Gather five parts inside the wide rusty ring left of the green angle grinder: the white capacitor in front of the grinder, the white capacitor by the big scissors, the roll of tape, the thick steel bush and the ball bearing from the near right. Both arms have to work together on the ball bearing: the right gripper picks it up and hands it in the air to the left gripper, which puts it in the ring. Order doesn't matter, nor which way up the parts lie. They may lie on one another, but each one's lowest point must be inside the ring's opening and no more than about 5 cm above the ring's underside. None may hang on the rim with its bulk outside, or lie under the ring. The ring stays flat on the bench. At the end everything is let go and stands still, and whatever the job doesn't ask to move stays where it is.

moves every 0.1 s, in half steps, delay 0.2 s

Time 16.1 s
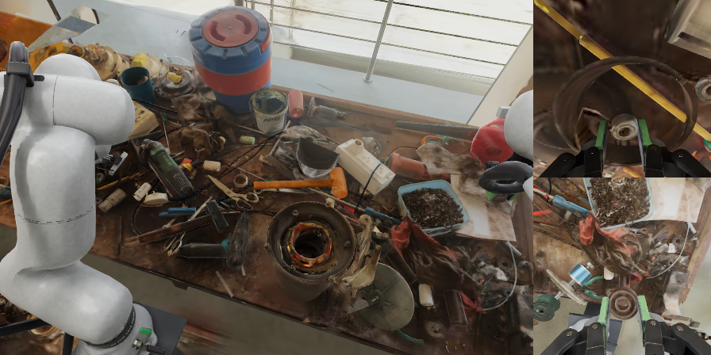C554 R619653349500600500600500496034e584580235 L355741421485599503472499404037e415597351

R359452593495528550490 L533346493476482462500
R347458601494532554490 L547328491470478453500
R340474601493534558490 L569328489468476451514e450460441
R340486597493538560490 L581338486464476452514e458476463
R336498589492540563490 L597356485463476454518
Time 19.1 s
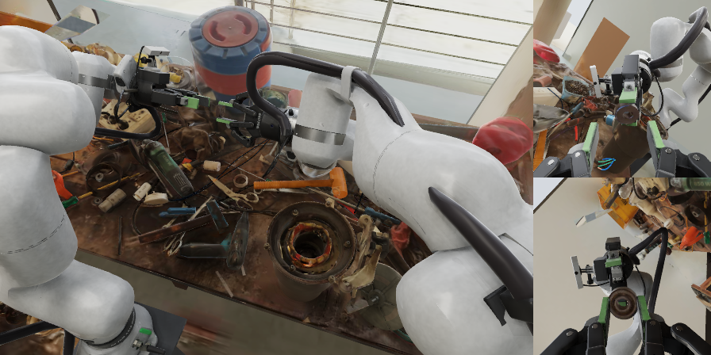C554 R470649405411515543483577438034e559585279 L459648411595497469474440424057e408586335

R516514511499510496490 L509514492490496510500
R516514511499510496490 L509514492489496508500
R516514511499510496490 L509514492487496509500
R514512508499508496490 L509516492487496509500
R509510502499504496490 L509516492487496509500
R504506499 L509516492487496509500
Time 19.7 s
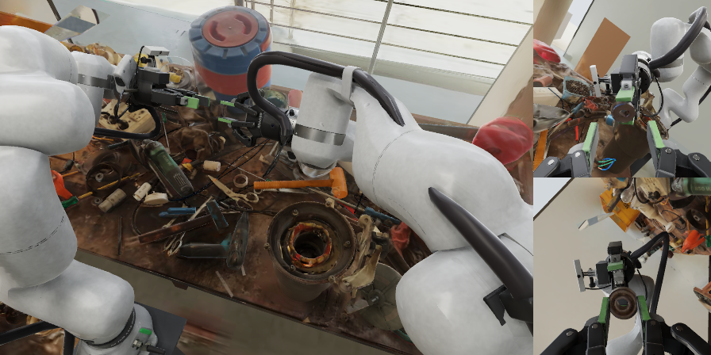C554 R471649406412515545482577439034e559585279 L459648411595498469474440424057e408586335

R504504499 L509516492490496510500
R504502499 L509514492490496510500
R504502499 L509512492491496508500
R504502499 L507510493491496508500
R504502499 L507510493491498508500
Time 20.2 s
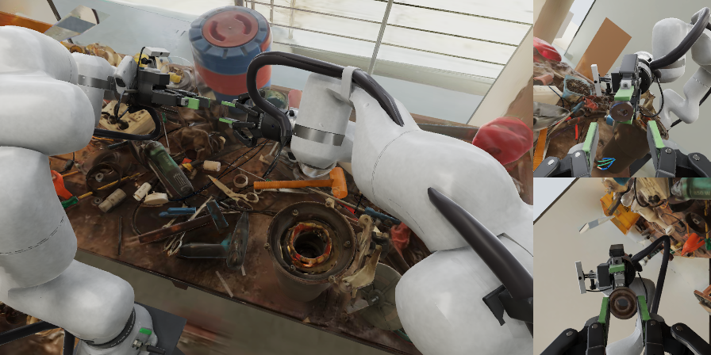C554 R472650407413516546482577439034e559585279 L459649411595498470475439425057e408586335

R504502499 L507510495493498507500
R504502499 L507510495493498507500
L507510495493498507500
L507510495493498507500
L507510495493498507500
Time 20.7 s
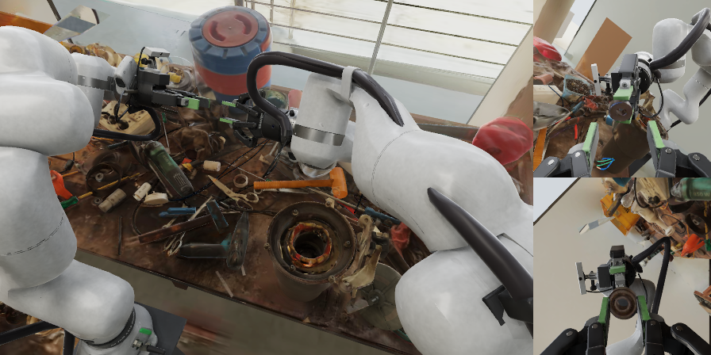C554 R472650407413517547482577439034e559585279 L459649411595498470475438425057e408586335

L507510495493498507500
L507508493495498505500
L503506493
L499504494
L497502496
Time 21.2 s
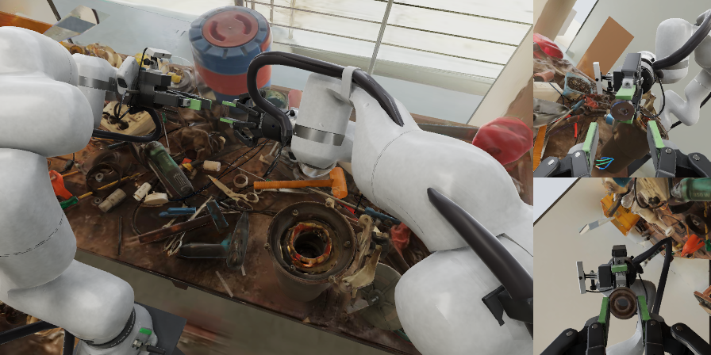C554 R472650407413517547482577439034e559585279 L461650411596499471477436426057e408586334

L498502498
hold
hold
L498504498
L498504498
L498502498
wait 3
L515504493
L532506486
L551506480
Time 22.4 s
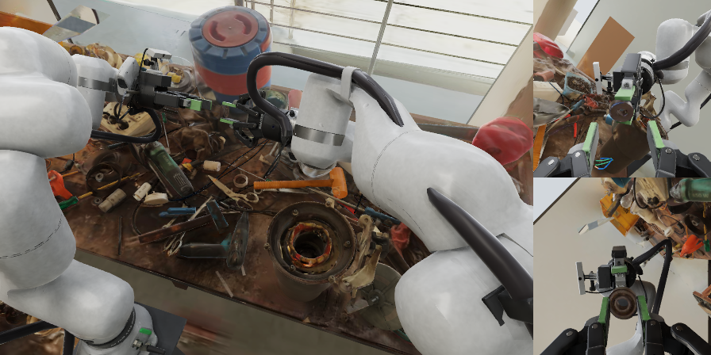C554 R472650407413517546482577439034e559585279 L461650411596499472478436427057e408585333

L561504476
L557500481
L550498484
L540496488
L537496491
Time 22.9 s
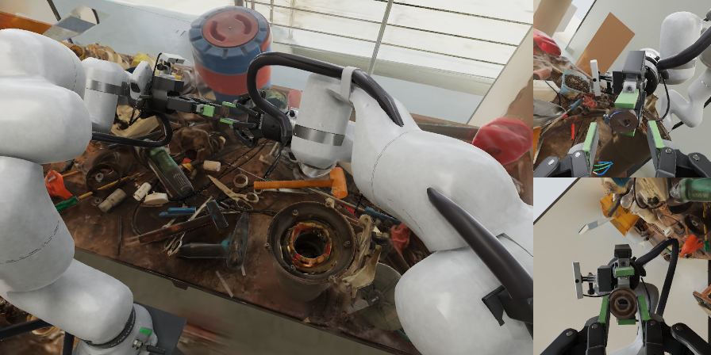C554 R472650407413517546482577439034e559585279 L469651407596501470478435427057e409584330

L526496495
L516496499
L508496500
L505496503
L503498504
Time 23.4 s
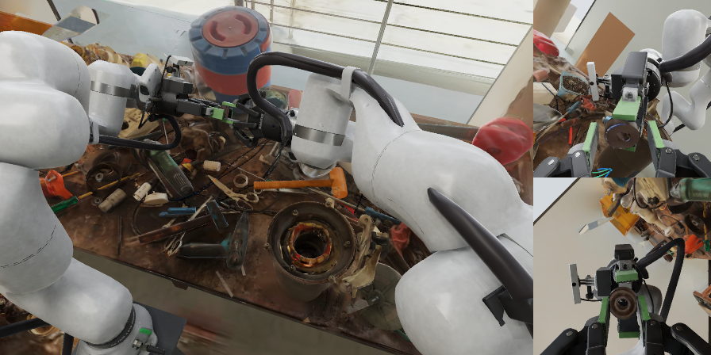C554 R472650407413517546482577439034e559585279 L474651405596501471478436427057e409583328

L503498504
hold
hold
hold
hold
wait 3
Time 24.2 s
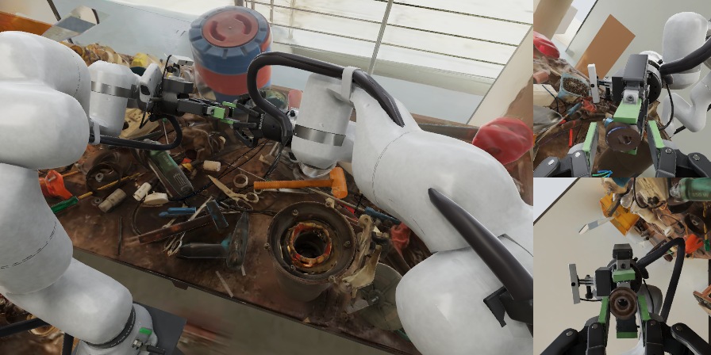C554 R472650407413517546482577438034e559585278 L475651405596500471478436427057e409583328

hold
L498500500500500500460
L498500500500500500460
L500500500500500500460
L500500498500500500460
L500500498500500500464
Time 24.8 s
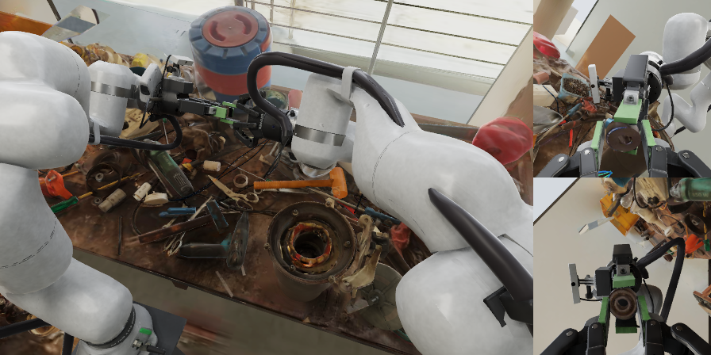C554 R472650407413517546482577438034e559585278 L475651406596500472478436427040e409583328

L500500498500500500465
L500500498500500500465
hold
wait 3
R498500500500500500524
R498500500500500500524
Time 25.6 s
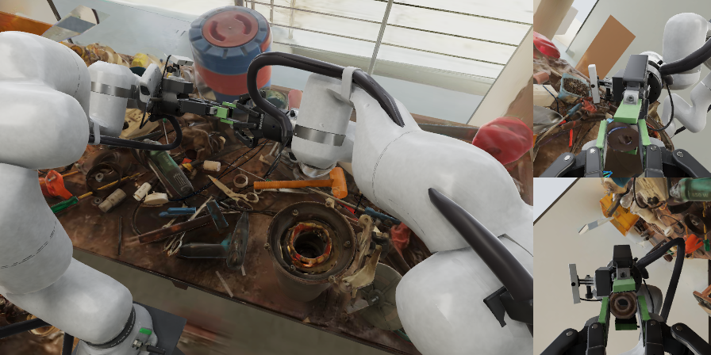C554 R472650407413517546482577438034e559585278 L475651406596500472478436427036e409583328

R500500500500500500524
R500500500500500500516
R498500500498500500506
hold
hold
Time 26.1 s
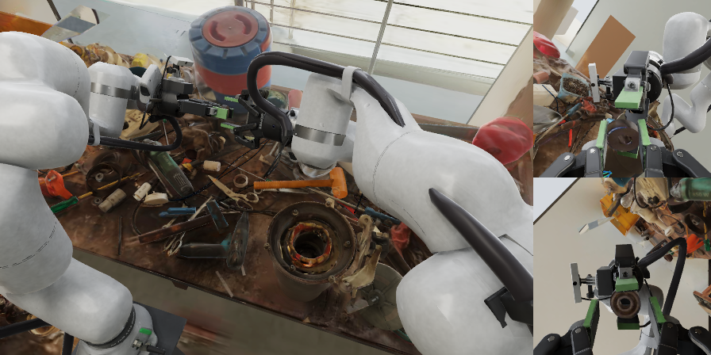C554 R472650407413517546482577439058e559585278 L475651405596500472478435427036e409583328

hold
hold
hold
hold
hold
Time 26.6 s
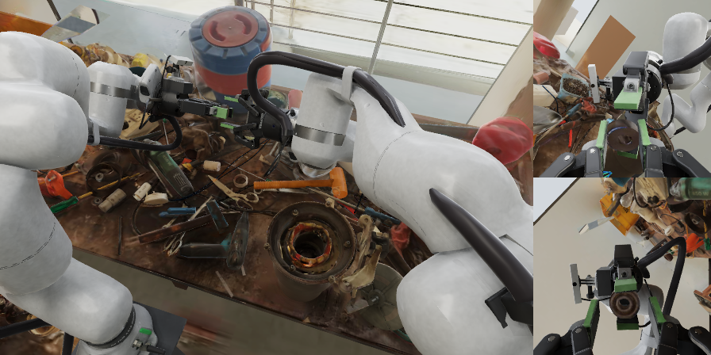C554 R472650406413517546482576438058e559585278 L475651405596500472478436427036e409583328

R520500490 L477502509
R542494477 L454502515
R583492467498502492500 L421504526491490516490
R616486459497500486500 L398508528483480530490
R651480448494500479500 L376512530474468544490
R670478440493502473500 L365512528470460553490
R678474432490502469500 L359518517466454556490
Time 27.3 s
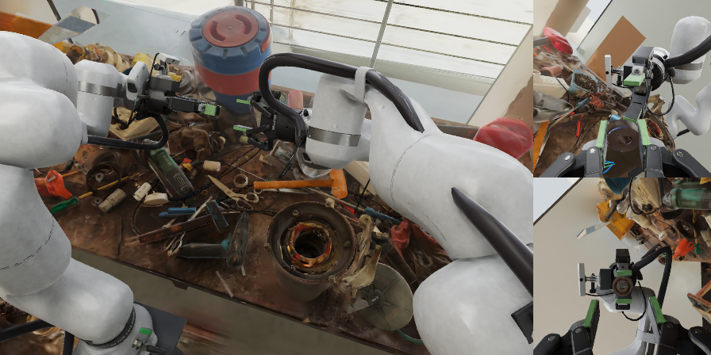C554 R483650404414523546487577437058e563583274 L465653410598507479490431429036e406582325

R677474425490502467500 L359526509464452556490
R672472421489502465500 L358540503464452554490
R667472418490502467500 L360550501464452554490
R665472419490502467500 L361562499464452554490
R663472417490500467500 L363568498464452554490
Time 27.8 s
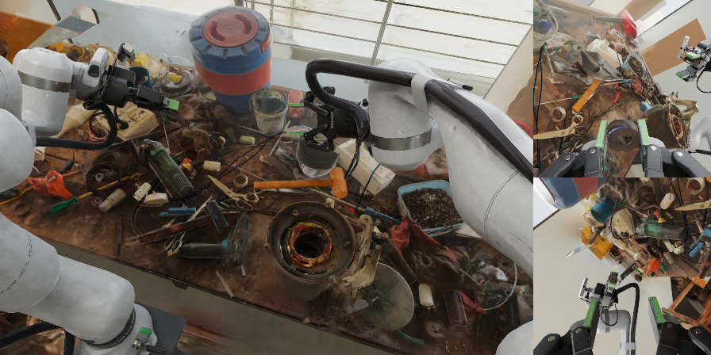C554 R516646395422545544504573432058e576578257 L437658417591541504537423449036e399579310

R661472416488498468500 L367570499464452554490
R661472416488498470500 L369572499464452556490
R652474421488498472500 L372572501462452556490
R643476427488498472500e494508438 L370574501462454556490
R608482440489498478500e490506457 L372576503462454556490
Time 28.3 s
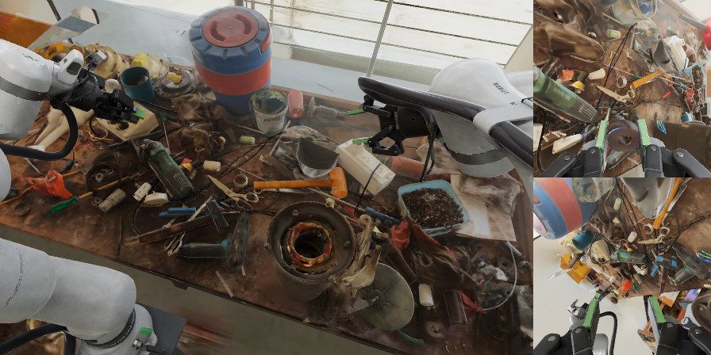C554 R549640383436565542520566427058e583579240 L409670419566573518575436484036e397578300

R581484456491496483500 L370582503462452556490
R540488474494496491500 L379592505460452557490
R514492489495496495500 L385600506460452557490
R501496496 L396610508460454557490
R495496497 L402618511462456554490
